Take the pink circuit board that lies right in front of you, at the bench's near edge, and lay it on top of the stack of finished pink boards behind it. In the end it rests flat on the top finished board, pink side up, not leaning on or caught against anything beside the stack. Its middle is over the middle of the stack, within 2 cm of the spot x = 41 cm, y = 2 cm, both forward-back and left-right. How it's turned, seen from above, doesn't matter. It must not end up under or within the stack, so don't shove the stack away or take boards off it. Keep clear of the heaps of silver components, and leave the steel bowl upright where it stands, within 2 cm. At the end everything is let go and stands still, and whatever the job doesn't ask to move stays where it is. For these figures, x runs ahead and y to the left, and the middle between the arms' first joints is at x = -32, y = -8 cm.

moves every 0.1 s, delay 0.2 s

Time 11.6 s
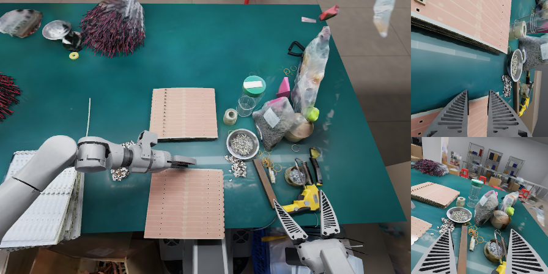C568 R571639260495541591595473517119e554595099 L492676290571570509569428509043e401574221

L499500493
L500500494
L500500494
L500500494
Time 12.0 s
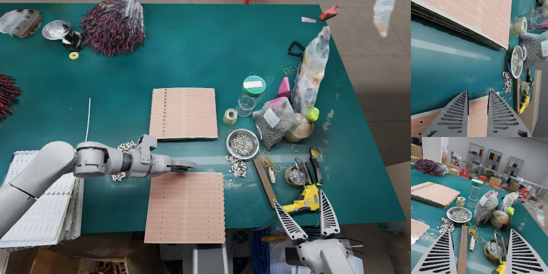C568 R571639260495541591595473517119e554595099 L491676287571570510569429509043e399574219

L500500494
L500500495
L499500497
hold
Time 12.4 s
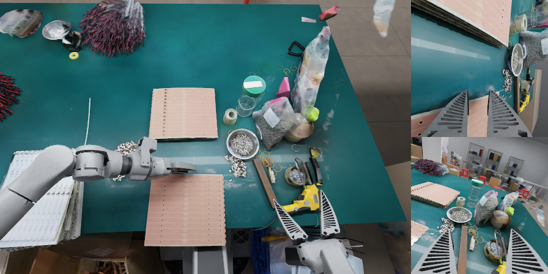C568 R571639260495541591595473517119e554595099 L492676285571570510569428509043e398574217

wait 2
L500496501
L500492502
L500480501
L499470500
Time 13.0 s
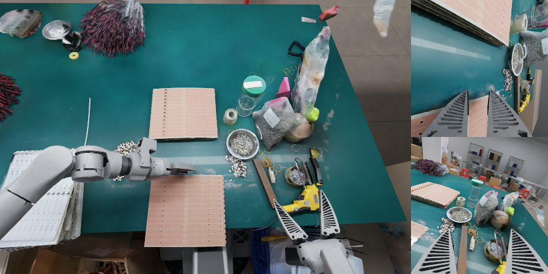C568 R571639260495541591595473517119e554595099 L491675285571570509569429510043e396573216

L492471490502498497500
L485475479503496495500
L479489471503494495500
L478497470503493494500
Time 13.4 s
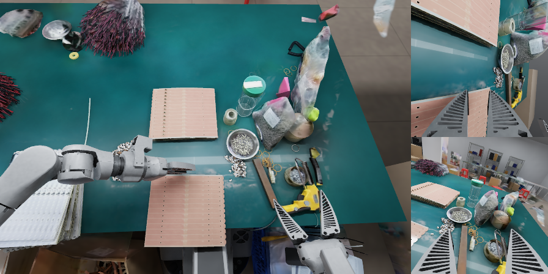C568 R571639260495541591595473517119e554595099 L490665282572568512567427509043e393569211

L477502469503493495500
L477502469503493495500
L478502469502493495500
L477506465501493495500
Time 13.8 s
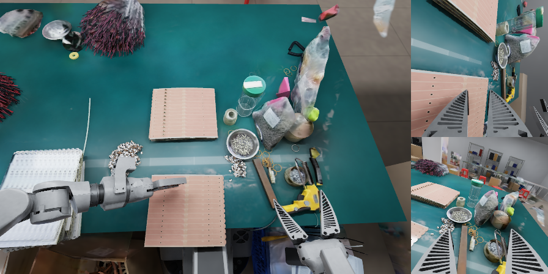C568 R571639260495541591595473517119e554595099 L483662270577560522560420511043e385563194

L484513461498494495500e497515449
L478515448498493494505e495519432
L472514439499491492505e493533409
L463513431499489491500e495540390
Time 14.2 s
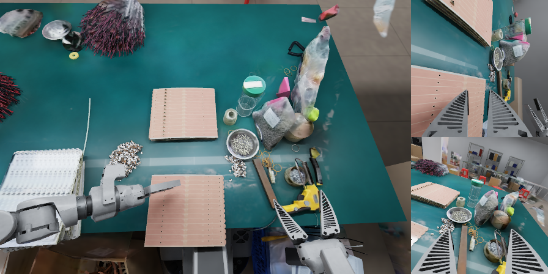C568 R571639260495541591595473517119e554595099 L480659269578556528556418508044e383564184

L457513439498488493500e496533398
L452516450497488496500e497523411
L453518459495489499500e499513430
L460519455496490497500e503511433
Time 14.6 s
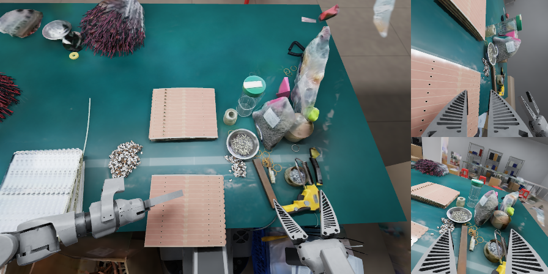C568 R571639260495541591595473517119e554595099 L481658260581548532549413505047e383573169

L477515453498493494500
L485505459500493492500
L491502476500496495500
L490502477500496495505
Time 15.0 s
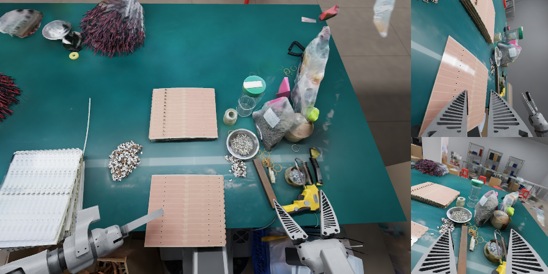C568 R571639260495541591595473517119e554595099 L467662246579545542544411512047e385578145

L484499473502495495505
L482501466502493493500
L490500478501496495500
L488501481501495496500
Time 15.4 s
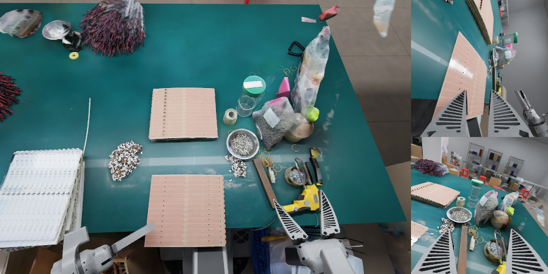C568 R571639260495541591595473517119e554595099 L461662233579537549536407511050e390579130

L483499475503494495500
L479501470502493494500
L486501482501495497500
L487505482502494495500
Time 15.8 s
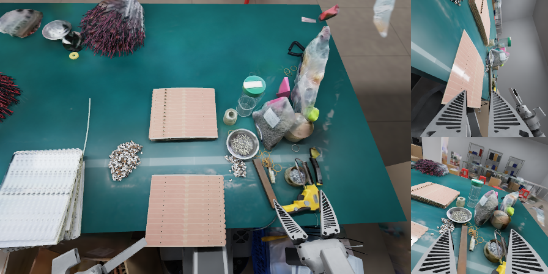C568 R571639260495541591595473517119e554595099 L457662225578531554530405511050e394579121

L484508476505492492500
L486509481503493494500e514509485
L492516491503491494500e515521490
L497521495505490491500
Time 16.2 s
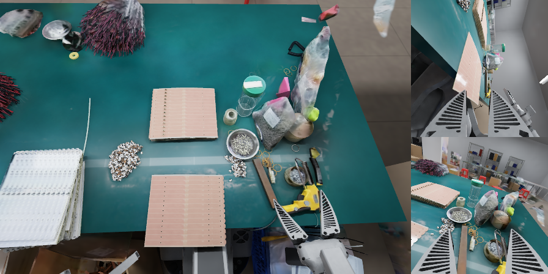C568 R571639260495541591595473517119e554595099 L452664216576522562521403509050e398580115

L496518499504492493500
L496514503504493495495
L499514502504494496495
L499513502503495496500
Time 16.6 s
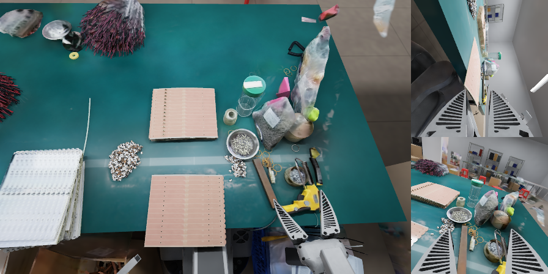C568 R571639260495541591595473517119e554595099 L451672213569510571509401506049e404590114

L499510503502496497500
L500508502502497497500
L500506501502497498500
L500506501502498499500
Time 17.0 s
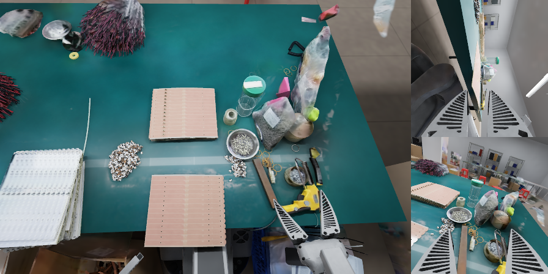C568 R571639260495541591595473517119e554595099 L451676213566506575505400503045e407596115

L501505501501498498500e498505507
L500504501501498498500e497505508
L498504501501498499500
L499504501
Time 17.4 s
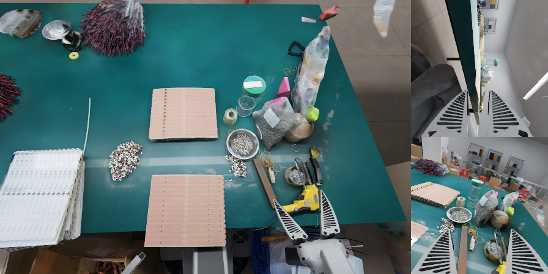C568 R571639260495541591595473517119e554595099 L452679213563503577502400502045e408599117

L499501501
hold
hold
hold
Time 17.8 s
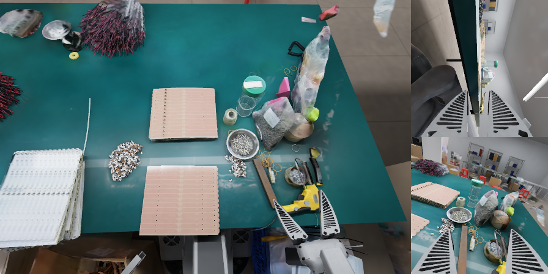C568 R571639260495541591595473517119e554595099 L451680214562502578501400502045e408600118

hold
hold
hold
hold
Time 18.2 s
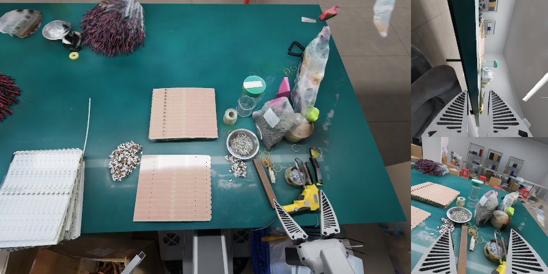C568 R571639260495541591595473517119e554595099 L451680214562502578501400501045e408600118

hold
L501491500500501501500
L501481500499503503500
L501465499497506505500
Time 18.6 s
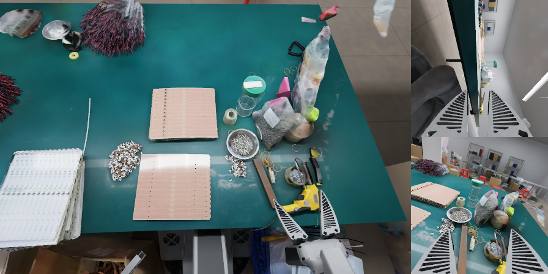C568 R571639260495541591595473517119e554595099 L451678214562502578502400501045e407597117

L503454496495508506500
L510463505494509506500
L516476515493509507500
L516488525495509506500
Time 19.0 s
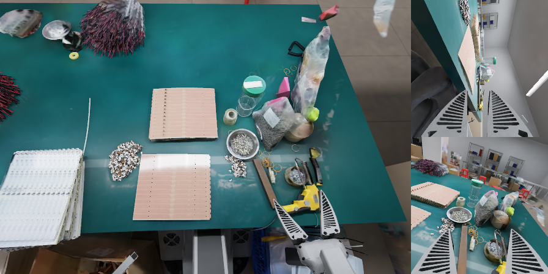C568 R571639260495541591595473517119e554595099 L450665216567510574510401504045e403586113

L517497528496508505500
L515499533497507506500
L510498520498505503500
L510498520498505503500
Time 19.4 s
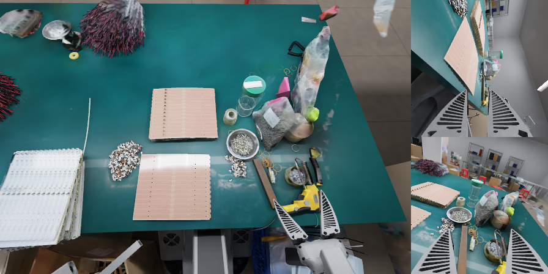C568 R571639260495541591595473517119e554595099 L455661227573521565520402510045e397581117

L511500528497506505500
L514498533497507506500
L510498520498505503500
L511498519498505503500
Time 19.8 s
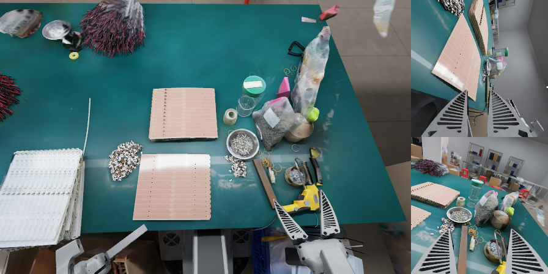C568 R571639260495541591595473517119e554595099 L458661238575528559527404512045e393583125

L512501527497506505500
L513499533497507506500
L507499521499505504500
L507499521499505504500
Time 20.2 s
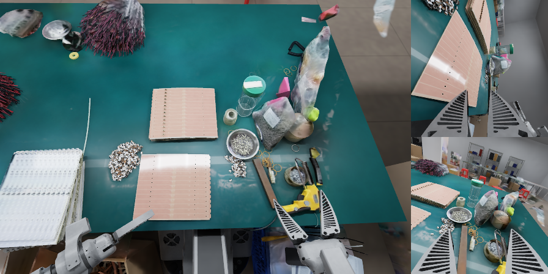C568 R571639260495541591595473517119e554595099 L462661250578536552534407514045e388583139

L511501527497506505500
L511498535497507507500
L505497524499505505500
L503495526500504505500
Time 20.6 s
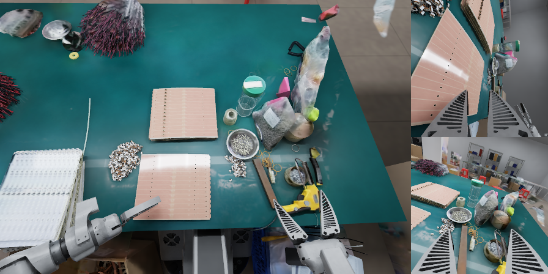C568 R571639260495541591595473517119e554595099 L466662258579541545539409515045e385582152

L509499530498505505500e501502540
L508495540499506507500e504507546
L505488531501504504500
L504485532501504504500
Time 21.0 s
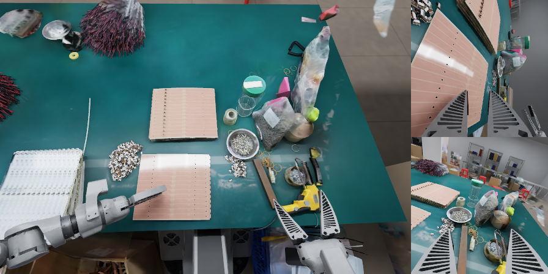C568 R571639260495541591595473517119e554595099 L469665267578549537547413517045e384581167

L509497530498506505500
L510489542500507505500
L508484532501504502500
L509484531501504503500
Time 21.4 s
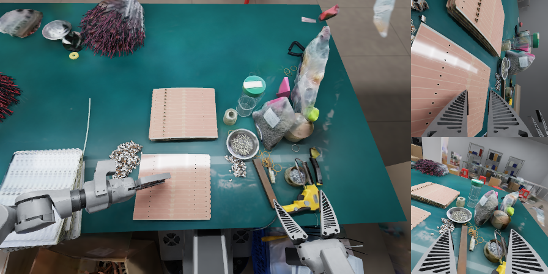C568 R571639260495541591595473517119e554595099 L471666280577557529555418516045e387585184

L511497529498506505500
L514491538498506505500
L510488527500504502500e513489536
L510487527501504502500e516484537
